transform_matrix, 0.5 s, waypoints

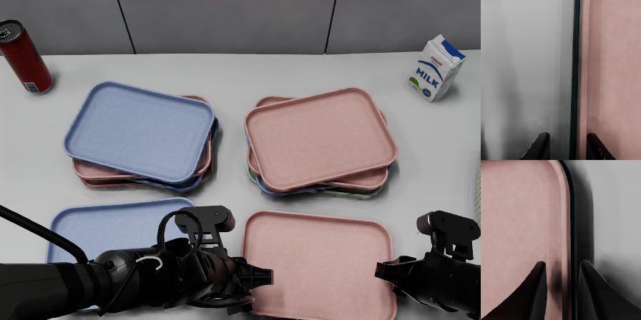R 217 -237 31, 43 29 -86, -11 -93 -36, 18. L 209 5 27, 23 -25 -94, -7 -97 24, 18. Camera 16 -11 724, 50 1 -87, -1 -100 -1
right matrix: 0.897 -0.105 0.429 0.217 -0.246 -0.926 0.287 -0.237 0.367 -0.363 -0.856 0.031; gripper: 0.018
left matrix: 0.971 -0.072 0.229 0.209 -0.013 -0.968 -0.252 0.005 0.240 0.241 -0.940 0.027; gripper: 0.018

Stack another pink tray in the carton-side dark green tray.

right matrix: 0.902 -0.114 0.417 0.241 -0.253 -0.921 0.295 -0.237 0.351 -0.372 -0.860 0.078; gripper: 0.019
left matrix: 0.967 -0.102 0.232 0.232 -0.037 -0.962 -0.270 0.000 0.250 0.253 -0.935 0.078; gripper: 0.019
